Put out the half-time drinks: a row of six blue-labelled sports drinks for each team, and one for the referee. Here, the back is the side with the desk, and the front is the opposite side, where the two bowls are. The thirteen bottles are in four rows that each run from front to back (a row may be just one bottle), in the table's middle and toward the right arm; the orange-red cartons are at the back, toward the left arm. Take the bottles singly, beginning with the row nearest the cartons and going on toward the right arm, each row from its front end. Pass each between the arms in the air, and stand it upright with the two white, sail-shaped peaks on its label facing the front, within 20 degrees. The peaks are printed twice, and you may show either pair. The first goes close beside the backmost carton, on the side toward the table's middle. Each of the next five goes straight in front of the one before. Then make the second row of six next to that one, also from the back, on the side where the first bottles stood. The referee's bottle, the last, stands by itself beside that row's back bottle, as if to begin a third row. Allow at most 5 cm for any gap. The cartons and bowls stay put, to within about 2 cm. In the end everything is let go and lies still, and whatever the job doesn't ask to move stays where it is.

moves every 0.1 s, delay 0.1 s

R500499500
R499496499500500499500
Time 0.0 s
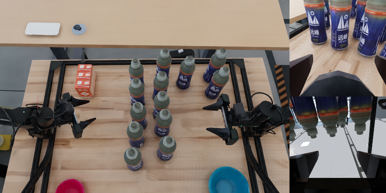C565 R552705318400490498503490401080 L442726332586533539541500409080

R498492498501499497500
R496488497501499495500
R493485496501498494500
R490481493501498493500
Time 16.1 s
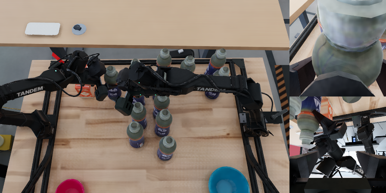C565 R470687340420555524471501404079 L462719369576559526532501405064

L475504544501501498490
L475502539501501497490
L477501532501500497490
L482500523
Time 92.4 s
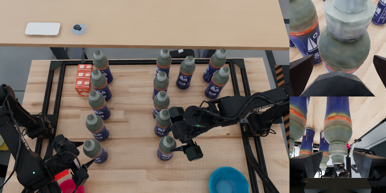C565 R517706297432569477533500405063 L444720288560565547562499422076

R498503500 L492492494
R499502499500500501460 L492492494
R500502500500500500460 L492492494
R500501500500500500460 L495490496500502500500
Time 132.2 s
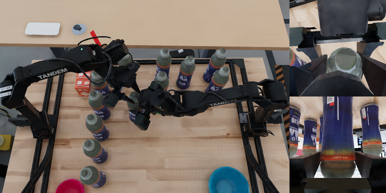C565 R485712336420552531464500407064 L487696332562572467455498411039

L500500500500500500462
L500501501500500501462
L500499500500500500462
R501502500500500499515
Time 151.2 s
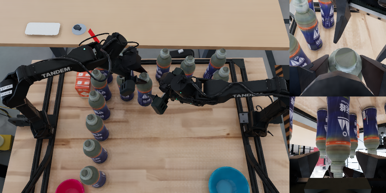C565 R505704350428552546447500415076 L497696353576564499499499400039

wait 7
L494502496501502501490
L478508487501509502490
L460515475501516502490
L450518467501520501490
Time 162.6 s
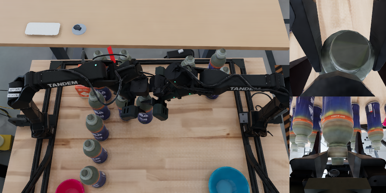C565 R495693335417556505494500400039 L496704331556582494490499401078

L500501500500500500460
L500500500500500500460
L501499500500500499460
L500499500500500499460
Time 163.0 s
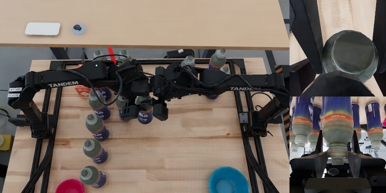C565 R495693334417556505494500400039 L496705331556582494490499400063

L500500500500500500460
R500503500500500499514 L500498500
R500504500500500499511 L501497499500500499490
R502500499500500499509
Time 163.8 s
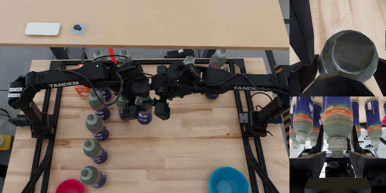C565 R497690334417555505494500400048 L496706331556583494490499400063

R505500500 L500498500
R504500500
R503500499
R503500499
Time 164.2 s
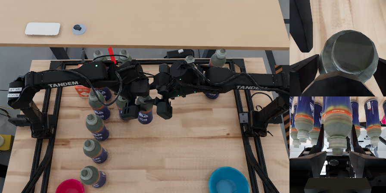C565 R498688334417555505494500400048 L496705331557582494490499400063

R503500500
R503501500
R503501499
R502501500
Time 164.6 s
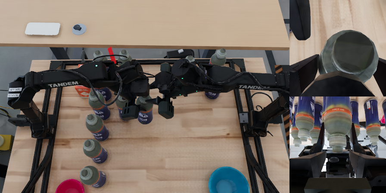C565 R499687334417555505494500400048 L496705331557582494490499400063

R502502500500500498532
R503501500500500499532
R503502500500500499521
R503501500
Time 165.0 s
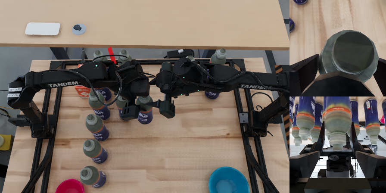C565 R500686334417555505494500400077 L496705331557582494490499400063

R503501499
R503501499
R502502500
R500503500
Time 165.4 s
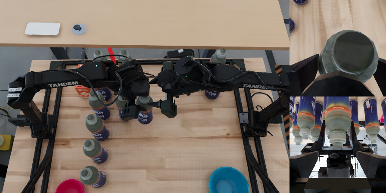C565 R501685334417555505494500400079 L496705331556582494490499400063

R500504500
R500504500
R501505500
R501503501
R500502500
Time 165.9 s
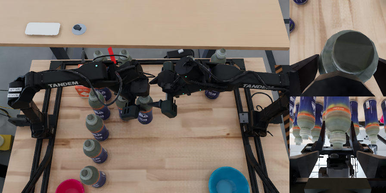C565 R501685334417556505494500400079 L496705331556582494490499400063

hold
hold
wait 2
L494500494500498501490
L479499479500494501490
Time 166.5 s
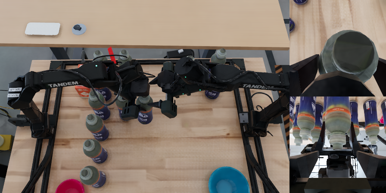C565 R501685334417556505494500400079 L496705330556582494491499400063

L461500466499489501490
L450503463499486500490
L452504471499486499490
L467505484499490499490
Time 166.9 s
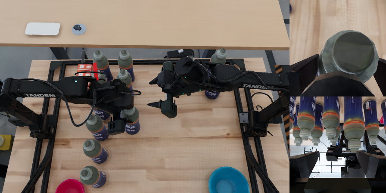C565 R501685334417556505494500400079 L478705316556582504507499400063

L486503495500495499490
L497501499
hold
hold
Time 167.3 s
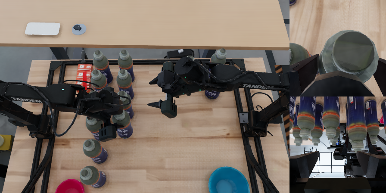C565 R501685334417556505494500400079 L475705315557582506512499401063

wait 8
R500503501499501499500
R501510505498505497500
R502518509497510495500
R504526514495516494500
R507534518495520493500
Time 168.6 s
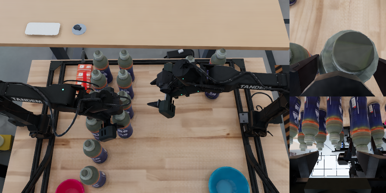C565 R502690336421560511485498401079 L475705315557582506512500401063

R510539521495524492500
R514543524496527491500
R519544525497530492500
R524543526499532494500
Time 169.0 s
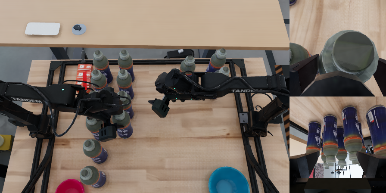C565 R507706344436569532452496412079 L475705315557582506512500401063

R529541526502533495500
R532537526505533497500
R534532525508532499500
R536526523511530500500
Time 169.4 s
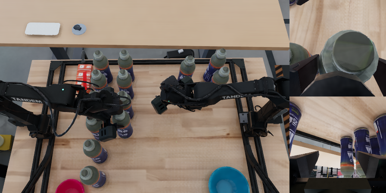C565 R519722354461570560418503443079 L475705315557582506512500401063

R535521521513528502500
R534515518515524504500
R531509515516521505500
R528505512516517505500
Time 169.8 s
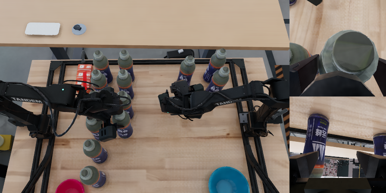C565 R532730362485556582403508477079 L475705315557582506512500401063

R524501510516513506500
R520500508514510505500
R515498505512507505500
R511498503509504504500
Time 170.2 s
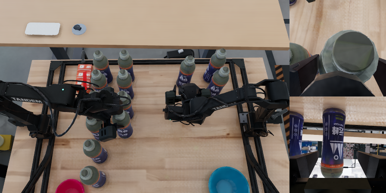C565 R541731365497537593400504496079 L475705315557582506512500401063

R506499501505502502500
hold
hold
hold
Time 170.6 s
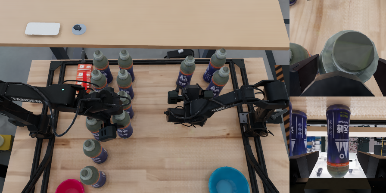C565 R543731366499531595400501499079 L475705315557582506512500401063

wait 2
R500501503 L500504500
R500502506 L500508499
R500502508 L500511499
R499502507 L500510500
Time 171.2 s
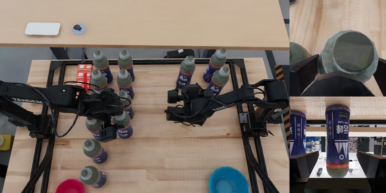C565 R543731368499531595400501499079 L475708315557582506511500401063

R500502507 L500510500
R501503507 L501510500
R501503508 L501511500
R500503508 L500510500501500501490
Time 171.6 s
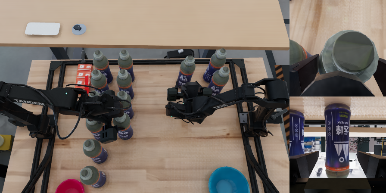C565 R543732370499531595400501499079 L475711315557582506512500401063

R500502508 L500511500
R501502507 L500511500
R500503507 L500511500
R501502508 L500511500
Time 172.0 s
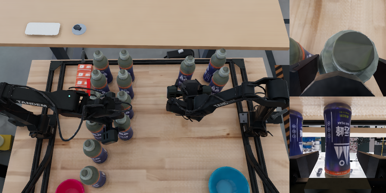C565 R543733374499531595400501499079 L475716315556582507512501401063

R500502508 L500509500
R501503507 L500506500500501501490
R500502507 L500503500500501501514
R501503508 L500501500500500501514
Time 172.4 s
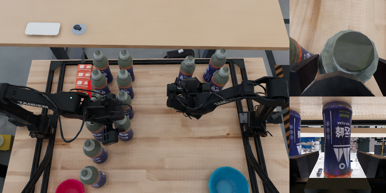C565 R543734377499531595400501499079 L475718315556582507511500401064

R500503508 L500502499500500501513
R500503508 L499503499
R500503507 L496499500
R501503507 L493494499
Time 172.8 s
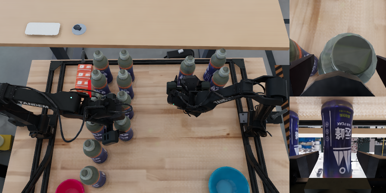C565 R543735380499531595400501499079 L475718315556583507511501401077

R501503508 L493490499
R500503507 L492489499
R500502506 L492490499
R500502505 L492490499
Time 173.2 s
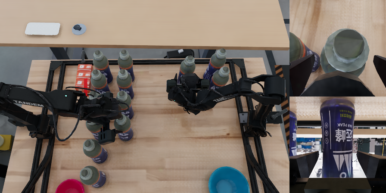C565 R543736382499531595400501499079 L472713315556583507511501401077

R501502504 L493490499
R500502503 L493490499
R500501502501500500460 L493490499
R500501501501500500460 L492491499
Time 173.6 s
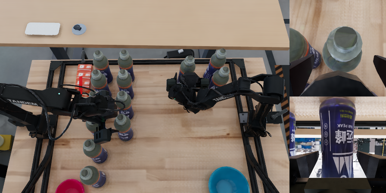C565 R543736384499531595400501499073 L469710314556583507511501401077

R500501500500500500460 L495494500
R500500500500500500460 L496494500
R501501500500500500460 L495493499
R501501500500500500460 L495494499
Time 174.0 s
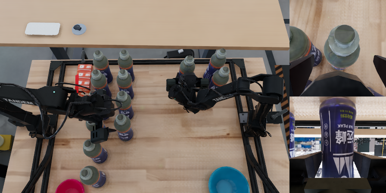C565 R543736384499530595400501498061 L467707314556583507511501401077

R501496501 L498491500500500500477
R500492500 L499489500500500500477
R500489500 L500486500500500500485
R499485500 L499487500
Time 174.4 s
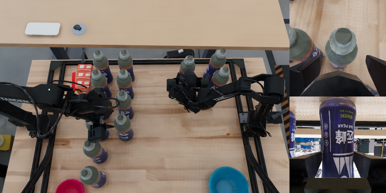C565 R543735384499532595400502498061 L466702314556582507511501401054

R499483500 L500487500
R500483500 L500487500
R499488501 L500492500
R499494501 L500498500
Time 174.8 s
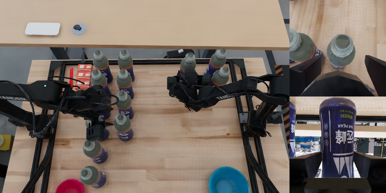C565 R543730384498532595400502498061 L466697314556582507511501401054

R499497500
R500497500
R500497500
R500497500
R500498501
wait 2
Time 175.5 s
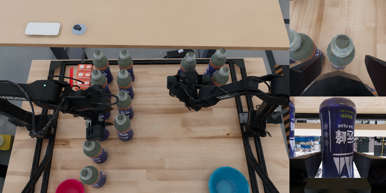C565 R543730384498531595400501498061 L466698314556583507511501401054

hold
hold
R493499495500498501490
R474500480499489500490
R450499459499478501490
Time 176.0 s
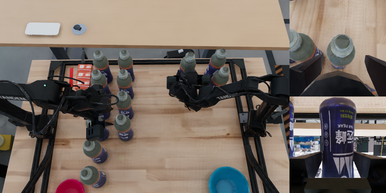C565 R541729382496531595400501495061 L466698314556583507511501401054

R435498436498468500490
R429495416499462500490
R434492402500459501490
R445491395501459501490
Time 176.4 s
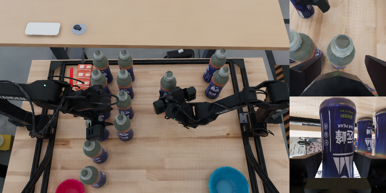C565 R517728355455533583412500452061 L466698314556583507511501401054

R460490399501464502490
R475491416502471502490
R488494447501482501490
R496497479500493501490
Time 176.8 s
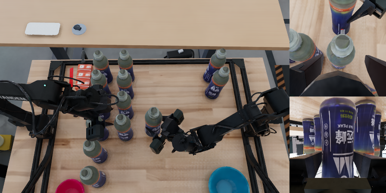C565 R503725319422530555443500418061 L466698314556583507511501401054

R499499496
hold
hold
hold
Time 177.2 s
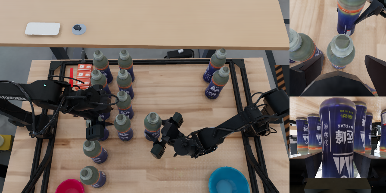C565 R502725316420530552445501416061 L466698314556583507511501401054

hold
L510495500500499497500
L534487499501496492500
L561478497502494486500
L574474494502492482500
L569477493502493483500
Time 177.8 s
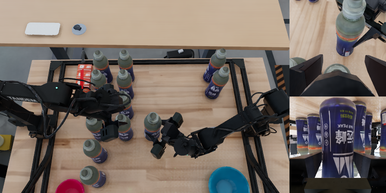C565 R502725316420530552445501416061 L487691313568572513518501402054

L546484494501495488500
L519493498500498495500
L504498500
hold
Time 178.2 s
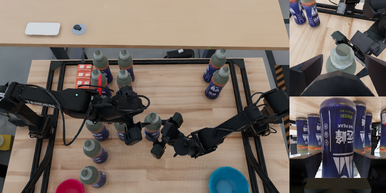C565 R502725316420530552445500416061 L499688311574565517522500403054

hold
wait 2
L503504500
L506507502
L507509502
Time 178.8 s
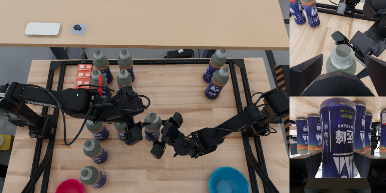C565 R502725316420530552445500416061 L500689311574565517522500403054

L507509502
L507509501
L507509501
L508509501
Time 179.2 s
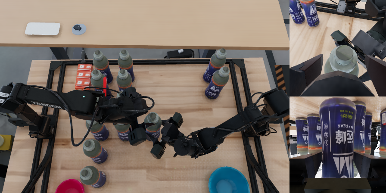C565 R502725316420530552445500416061 L502693312574565517523499403054

L508509502
L505507502
L504505501
L502503501500500501460
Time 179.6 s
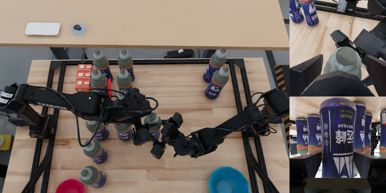C565 R502725316420530552445500416061 L505696313574565517523499403054

L501501500500500500460
L500500500500500500460
L500499500500500500462
L500499501500500500462
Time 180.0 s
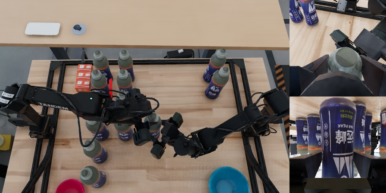C565 R502725316420530552445500416061 L505696313574565517522499403039

L500500500500500500462
R500501500500500499518 L499498500
R500502500500500499518 L500497500500500499490
R504500497500500500515 L500498501
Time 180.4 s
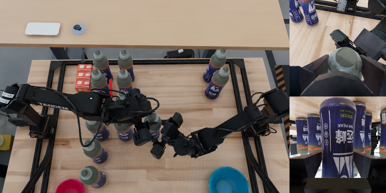C565 R502724316420530552445500416068 L505697313573566517522500403039

R509501495 L500496501
R508503496 L500495500
R507503497 L501496500
R507501496 L501496500
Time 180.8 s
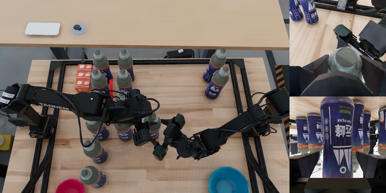C565 R504723314420529552445499416076 L505697313573566517522500403039

R507501496 L500496500
R507502496 L500497500
R507502497 L500498500
R507501497
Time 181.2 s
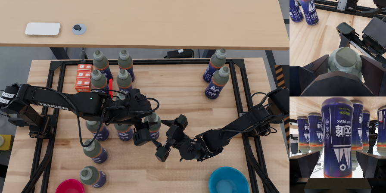C565 R507722313420529552445499416076 L505697313574566517522499403039

R506502497
R505502498
R504502498
R505503498
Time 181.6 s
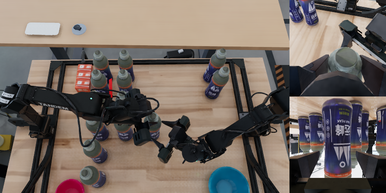C565 R509721311420529552445499416076 L505697312574566517522499403039

R505503498
R504502499
R504503499
R504502498
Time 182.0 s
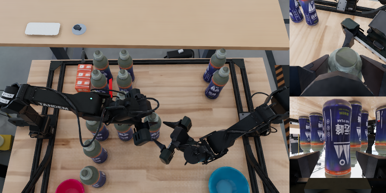C565 R510721311420529552445499416076 L505697312574566517522499403039

R504502498
R504502498
R504502499
R504502498
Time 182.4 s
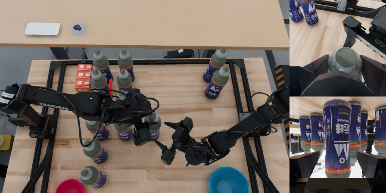C565 R511721310420529552445499416076 L505697313574566517522499403039

R504503498
R504503498
R502503500
R501503501
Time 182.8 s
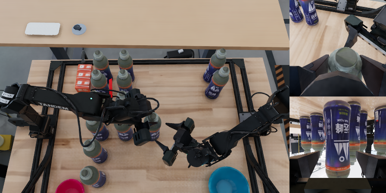C565 R512720309420529552445499416076 L505697313574566517522499403039

R501503501
R501503500
R501504500
R501503500
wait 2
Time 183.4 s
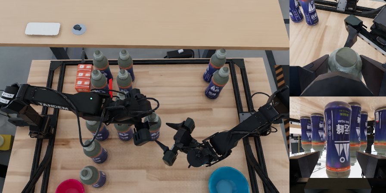C565 R512721309420529552445500416076 L505697313574566517522499403039

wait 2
L494500494500503500490
L479503480500512501490
L460508463501523501490
L446513454501530500490
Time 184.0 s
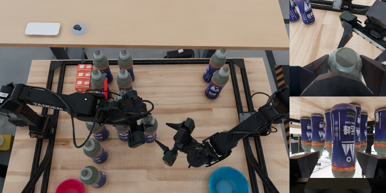C565 R512721309420529552445500416076 L497697306575566506508500400039

L441517454501531499490
L447517462500527499490
L464513476500518499490
L485505491500508499490
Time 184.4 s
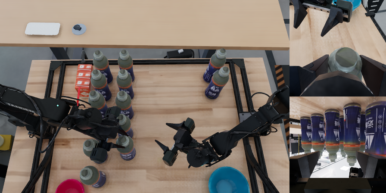C565 R512721309420529552445500416076 L475703291572565477471499404039

L497501498
hold
hold
hold
